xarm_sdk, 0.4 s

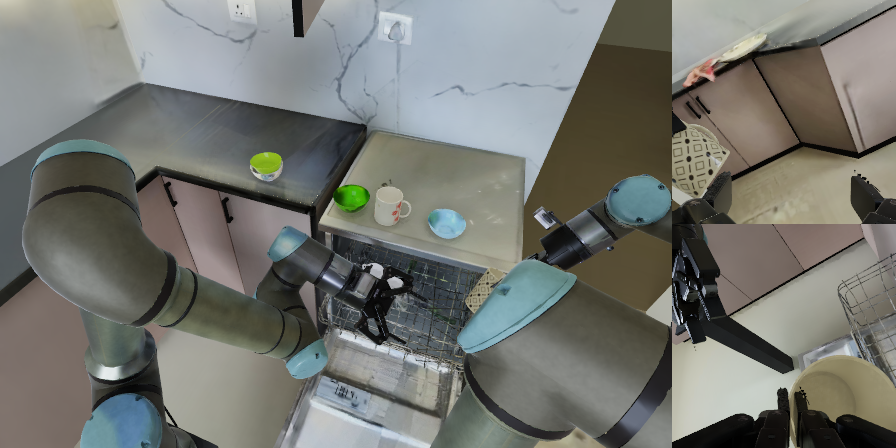R 507 -245 -454, -35 60 -72, 83 -15 -53, 6. L 377 -96 -484, 5 -89 -45, -89 17 -43, 88. Camera -83 -106 199, 68 26 -69, 36 -93 0
right.set_servo_cartesian([506.6, -244.6, -454.2, -143.5, -26.7, 61.2])
right.set_gripper_position(60)
left.set_servo_cartesian([376.8, -96.3, -483.9, -136.5, -51.2, -137.6])
left.set_gripper_position(850)

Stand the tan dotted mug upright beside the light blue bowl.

right.set_servo_cartesian([617.9, -251.6, -484.0, -159.1, -25.3, 73.9])
right.set_gripper_position(0)
left.set_servo_cartesian([376.5, -96.3, -484.2, -136.4, -51.2, -137.6])
